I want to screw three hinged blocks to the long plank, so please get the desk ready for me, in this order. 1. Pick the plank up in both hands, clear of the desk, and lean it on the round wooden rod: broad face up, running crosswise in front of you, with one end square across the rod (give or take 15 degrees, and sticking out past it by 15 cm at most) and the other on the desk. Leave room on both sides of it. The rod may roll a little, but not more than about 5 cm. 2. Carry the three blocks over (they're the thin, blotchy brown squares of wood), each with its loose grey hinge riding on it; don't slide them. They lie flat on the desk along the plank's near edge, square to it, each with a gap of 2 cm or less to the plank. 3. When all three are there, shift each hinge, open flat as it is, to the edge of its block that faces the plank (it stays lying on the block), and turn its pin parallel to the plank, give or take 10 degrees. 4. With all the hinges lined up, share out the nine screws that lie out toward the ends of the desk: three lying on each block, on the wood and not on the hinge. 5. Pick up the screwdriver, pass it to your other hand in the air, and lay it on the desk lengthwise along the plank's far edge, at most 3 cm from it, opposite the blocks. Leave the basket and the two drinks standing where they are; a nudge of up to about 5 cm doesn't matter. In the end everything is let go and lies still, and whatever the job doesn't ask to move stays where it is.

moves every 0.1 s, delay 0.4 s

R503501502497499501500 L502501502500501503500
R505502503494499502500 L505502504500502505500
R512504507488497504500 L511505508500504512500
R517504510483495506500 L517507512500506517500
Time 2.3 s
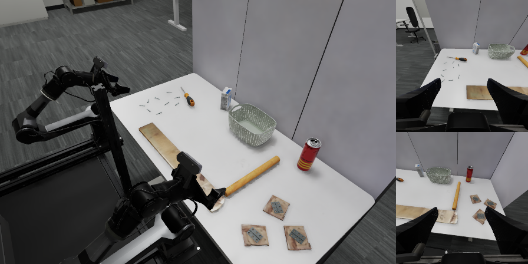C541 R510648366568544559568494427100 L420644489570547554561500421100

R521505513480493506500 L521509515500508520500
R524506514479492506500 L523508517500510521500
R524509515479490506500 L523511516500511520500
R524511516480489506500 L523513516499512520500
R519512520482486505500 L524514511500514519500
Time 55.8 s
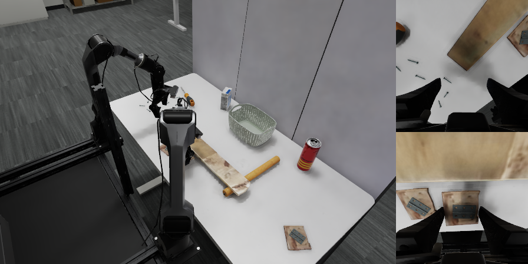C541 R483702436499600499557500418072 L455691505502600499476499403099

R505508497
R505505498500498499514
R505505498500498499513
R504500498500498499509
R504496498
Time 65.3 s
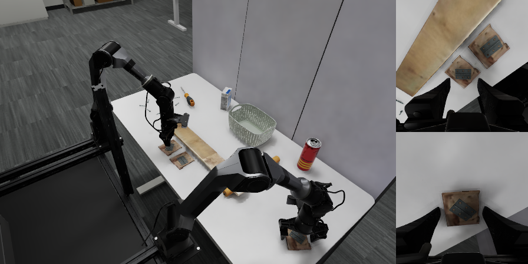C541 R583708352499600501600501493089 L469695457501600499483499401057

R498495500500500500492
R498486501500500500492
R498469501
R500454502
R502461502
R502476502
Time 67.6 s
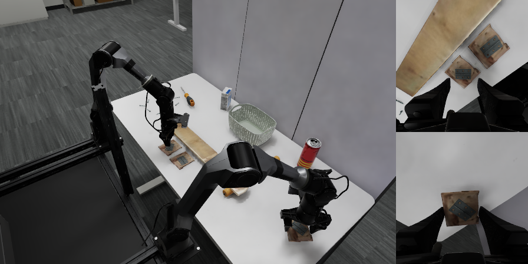C541 R580695354499600501599501490072 L469695457501600499483499401057

R471503524500510499490
R470503524500510499490
R469503525500510499490
R470503523500510499490
R469504524500510499490
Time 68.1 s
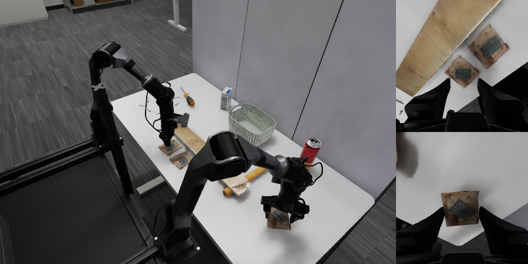C541 R566695364498600501597502477072 L469695457501600499483499401057

R468504524500511499490
R470504523499510499490
R469503523500510499490
R468503524500510499490
R470503523500510499490
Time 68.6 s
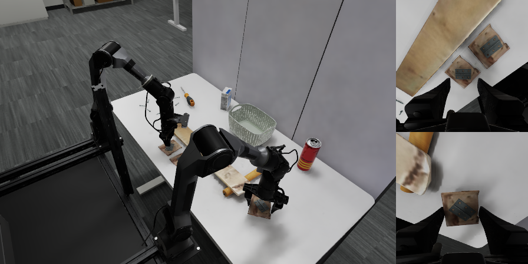C541 R553695374498600501593502464072 L469695457501600499483499401057

R469503524500510499490
R468503524500511499490
R470503523500510499490
R469503523500510499490
R468503524500510498490
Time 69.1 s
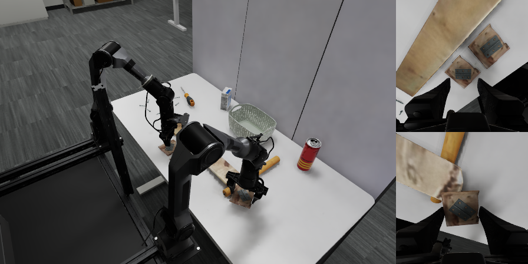C541 R539695385498600501587503451072 L469695457501600499483499401057

R470503522500510498490
R470503522500510499490
R469503523500510499490
R470503523500510499490
R469503524500510499490
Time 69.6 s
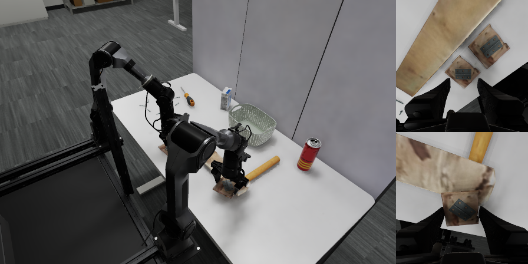C541 R525695395498600501579502439072 L469695457501600499483499401057

R469503526500510499490
R471504524500510499490
R471506525499510499490
R470509525499510499490
R473509523499509500490
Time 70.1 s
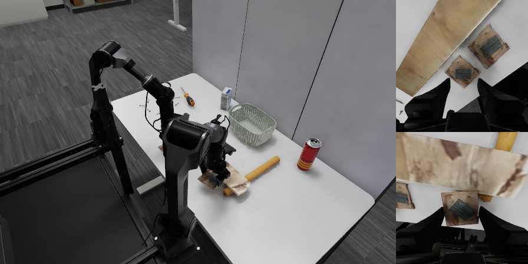C541 R512694405499600501570502429072 L469695457501600499483499401057

R485522518499507500490
R497535514499504499490
R502530509
R502524505
R502520501
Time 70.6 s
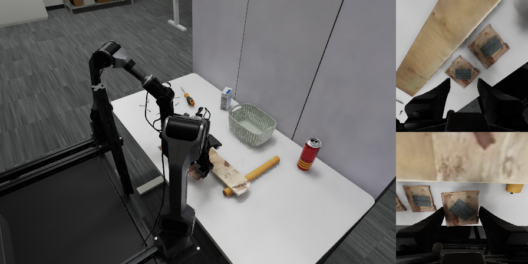C541 R500696415499600501560501420072 L469695457501600499483499401057

R501520499
R501520497
R501514497
R501508497
R501505497500499499514
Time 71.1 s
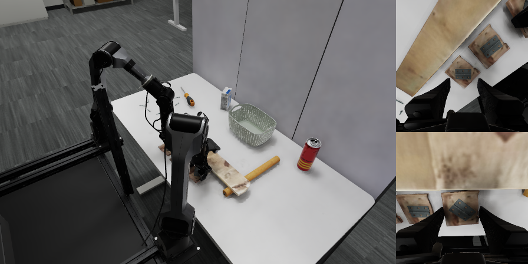C541 R499704418499600501557501418072 L469695457501600499483499401057

R501505497499499499513
R501498497499499499508
R501490498
R501481499500504500500
R502474500500509500500
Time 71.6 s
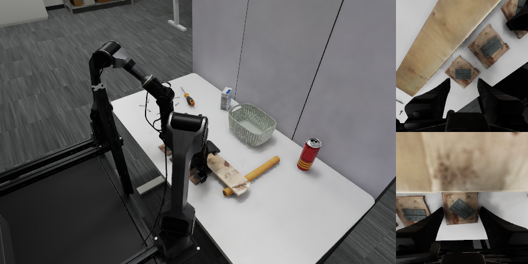C541 R499707418499600501557501418079 L469695457501600499483499401057

R502480499499515500500
R502489498499520500500
R502495498499523500473
R502497499499524500473
R502497499499524500485
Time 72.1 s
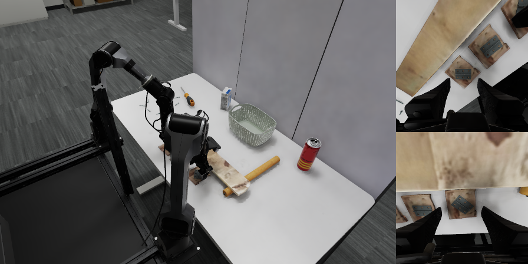C541 R500700418500600502553502415084 L469695457501600499483499401057

R502497499499523500500
R503496499499523500500
R503496499500524500500
R502497499500523500500
R502497499499521500500
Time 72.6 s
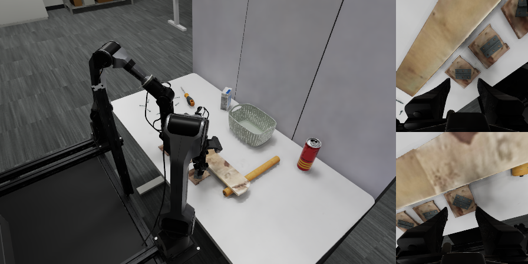C541 R500697419500600501525501403057 L469695457501600499483499401057

R502499498499514500500
R502500498499507500500
R502501498
R502501498
R502501498
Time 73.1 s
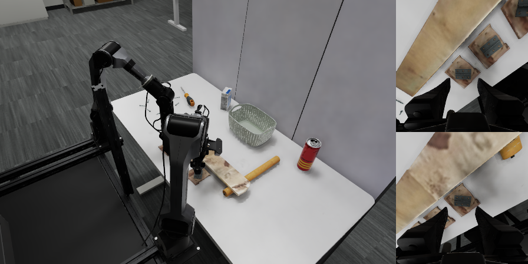C541 R500695419500600501495501400057 L469695457501600499483499401057

R502501498
R501501499
hold
hold
R500508499 L499506501499499500500
R499514498500502500500 L499513501
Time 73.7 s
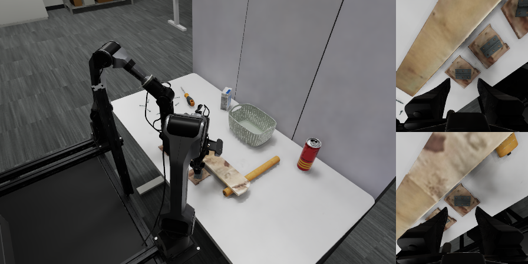C541 R500695419500600501491501400057 L469695457501600499483499401057

R499523497 L498521501500498500500
R498531497500503500500 L496527502
R499529498 L495525503
R499524499 L496520503
R500518500 L497515503
R500516499 L497513503
R500515499 L496512503
R500514498 L496512503
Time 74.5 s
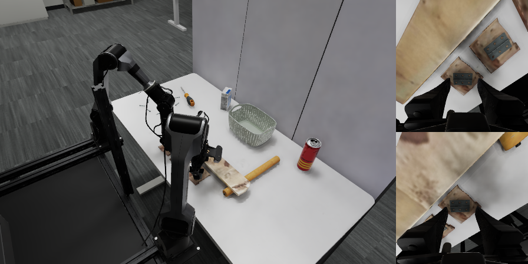C541 R500703418500600500488500401057 L469703457501600499485499401057

R500511498 L496508503
R500509497 L496506503
R500509497499499500483 L496506503500499501483
R500509498499499500483 L496506503500499501483
R500509497499499500491 L495506502500499501491
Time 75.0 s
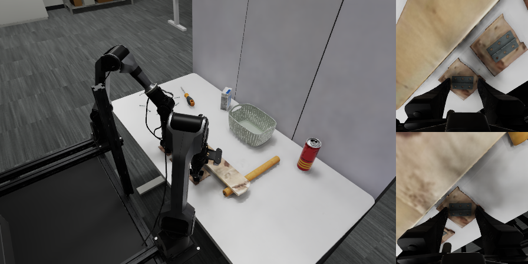C541 R500706418500600501487501401057 L469706457501600499485499401057

R499509497499499500495 L495506502500500502495
R500505497499499500495 L495502502500499502495
R500501498 L496498502500500501495
R500497498499500500506 L496494501500500501505
R500494499 L497490501
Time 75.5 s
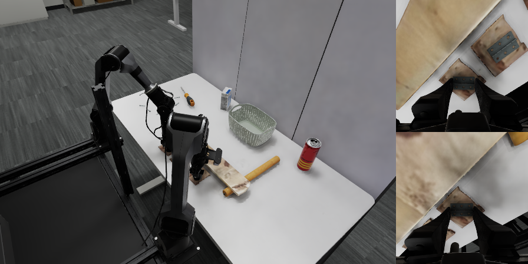C541 R500706418500600501487501401045 L470706457502600499485499401045

R500494500 L497491501
R500494500 L498492501
R500495501 L500492501
R501495502 L501492501
R501495502 L501492500
R500495502 L501492500
R500496502 L501493500
R500498501 L501496500
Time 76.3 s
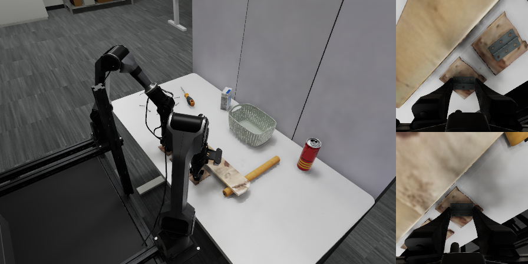C541 R500706417500600499487499401045 L469706458501600499485499401045

L501498499
L502499499
hold
hold
hold
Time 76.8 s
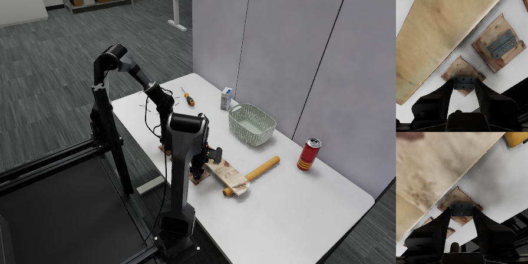C541 R500705418500600500487500401045 L469704458501600499485499401045

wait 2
R501500500500497500500 L501500501500497500500
R501500501500494500500 L501500501500494500500
R502500502500488500500 L503500503500487501500
R504500503500482500500 L505500504500481501500
R505500504500478500500 L506501505500477501500
R505501504500477500500 L505503505499475501500
R504502503499476500500 L504504505499475501500
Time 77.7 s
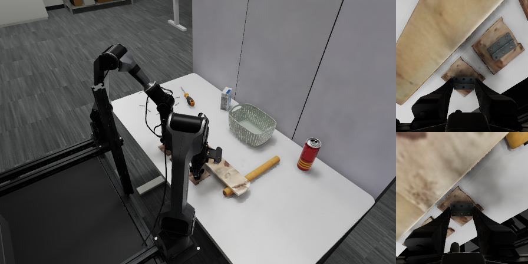C541 R500704418500600500490500400045 L470703458501600499488499401045

R504503502499476500500 L504504505500475502500
R504504502499476500500 L505504505500474502500
R505504502499476500500 L505504506500474502500
R504504502499476500500 L505505506500475502500
R504504502499477500500 L504505505500476502500
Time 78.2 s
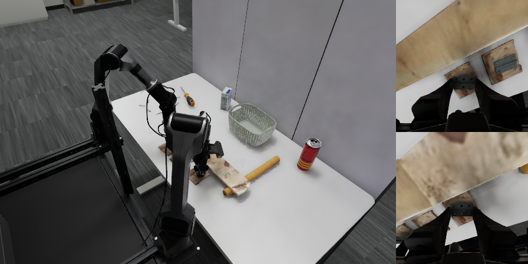C541 R502703420500600502520502402045 L472702459503600499518498402045

R503504502499482500500 L503504504500481502500
R503504501499487500500 L501504503500485501500
R502505500499492500500 L500506503500491501500
R501507500499496500500 L499508501500495502500
R500508500 L499509501
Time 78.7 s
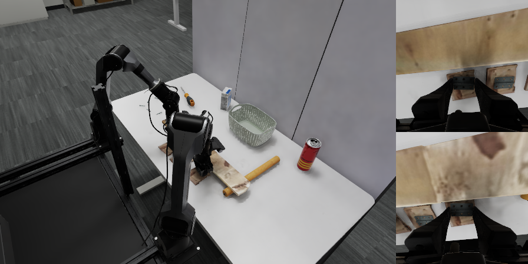C541 R503703421500600502550502413045 L475702461503600499549498413045

R500508500 L499509501
R501510500 L500510501
R501511500 L500511500
R500510500 L500510500
R501508500 L500508500
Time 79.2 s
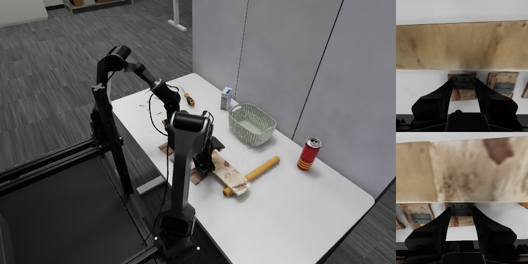C541 R504704421500600502557501418045 L475703462502600499557498418045

R501506500500499500514 L499506500500499500514
R500506499499499500511 L499505500500499500511
R500501499499499500506 L499501500500499500506
R500497499 L498496500
R500484500 L497484501
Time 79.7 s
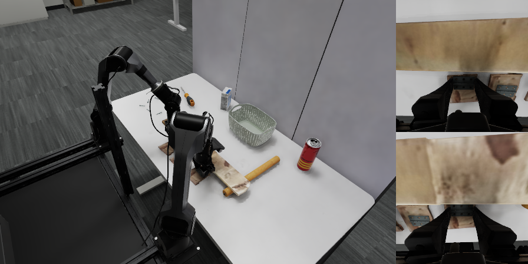C541 R504705421500600501557501418047 L475705462501600499557499418047

R501472501 L497472501
R501464501 L498463500
R500462500 L499460500
R500474499 L499472500
R499486499 L499484499
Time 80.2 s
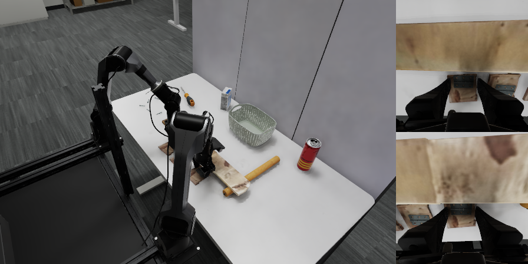C541 R504703421500600500557500418056 L475703462502600499558499419056

R499495500 L499493499
R499497501 L499495499
R500497501 L500496499
R500498501 L500496499
L500496499
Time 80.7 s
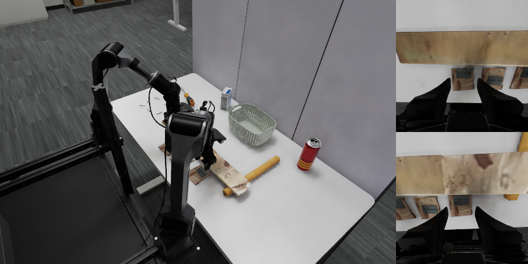C541 R504693421500600500557500418056 L475693462502600500559499419056

L500497499
hold
hold
hold
hold
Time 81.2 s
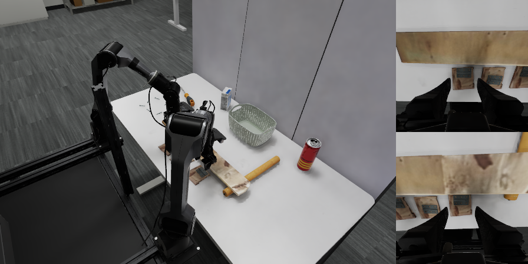C541 R504693421500600500557500418056 L475692462502600500559499419056

L497500506500500500465
L495500513500500500465
L489501526500500500479
L482504536
L483505532501501501500
L483504533
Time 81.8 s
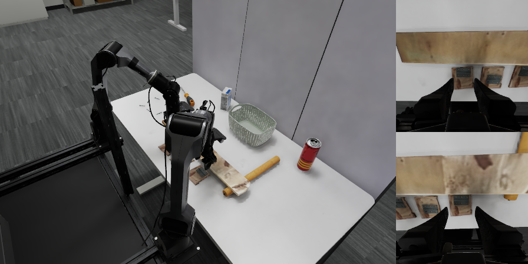C541 R505693421500600500558500418056 L475692462502600499558498419042

L484504536
L485504533500502500500
L484504535
L483503536500502500500
L484503531
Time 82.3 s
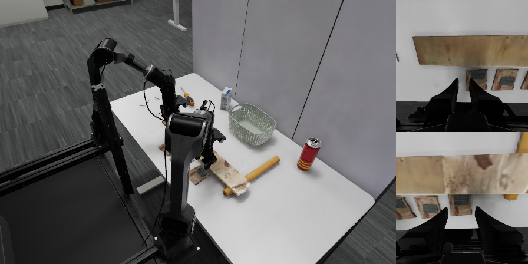C541 R505693421500600500558500418056 L469691474501600500558499419021

R496500503 L483504534
R492500506500501500500 L482504536501502500500
R491500506 L485504531
R482501511500502500500 L484504533
R475502516499503501500 L482505537
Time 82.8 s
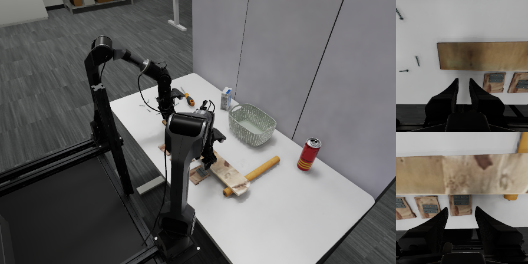C541 R505693421500600500558500418056 L463691489501600499557499418021

R475503516499504501500 L484505532
R473506517498504501500 L484508532
R474508516498504501500 L485510531
R474508515498503500500 L486511529
R481507510 L490509522
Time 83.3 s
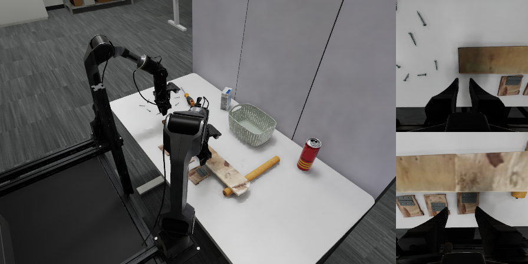C541 R499691426500600502557502418056 L457691503501600499556499417021

R484507508 L493508519
R487508507 L495508517
R488509506 L496508516
R489509505 L496507514
R490508504 L496507512
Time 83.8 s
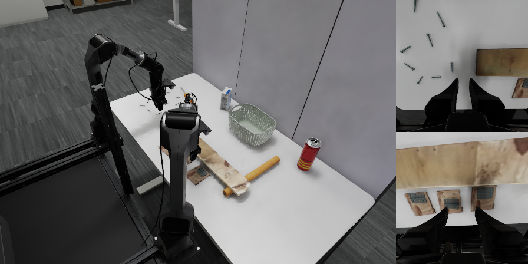C541 R490692433500600502555502416056 L451693513501600499556499417021

R491507504 L496507512
R492507504 L496507511
R492507504 L497506511
R493507502 L498506509
R495506501 L499506507
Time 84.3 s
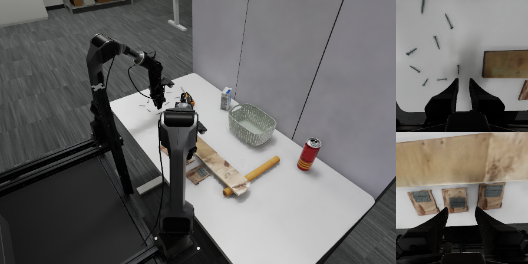C541 R486694435500600502554502416056 L450694518501600499556498417021

R497505499 L499505505
R497505499 L499505504
R497505499 L500505503
R498505499 L500505503
R498504499 L500505503
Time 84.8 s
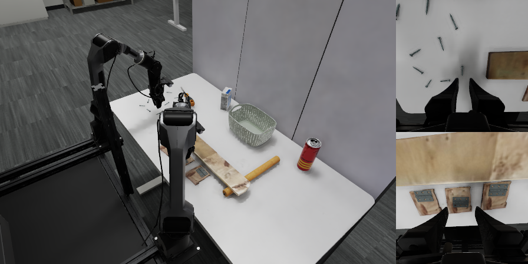C541 R484695437500600502554502416056 L449695520501600499555498417021

R499502500 L500504502
L500502501
hold
hold
hold
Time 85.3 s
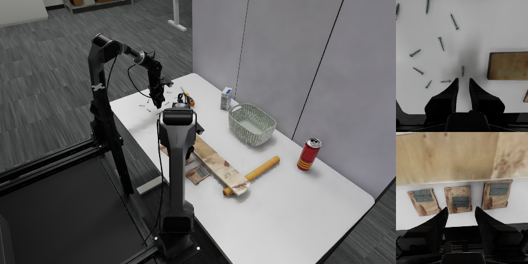C541 R484696436500600501554501416056 L448695521501600499556498417021

R500508500
R499516500
R499523500
R499528499
R499525499
R500521499
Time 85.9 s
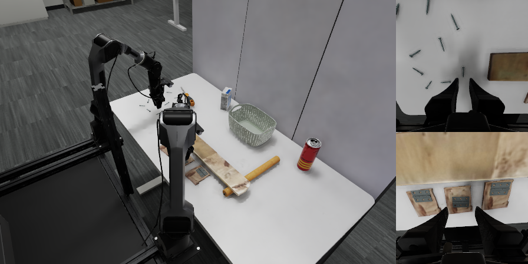C541 R484697436500600500554500416056 L449696521501600499556498417021

R500516499
R501515499
R501511498
R501509497
R501508497500500500484
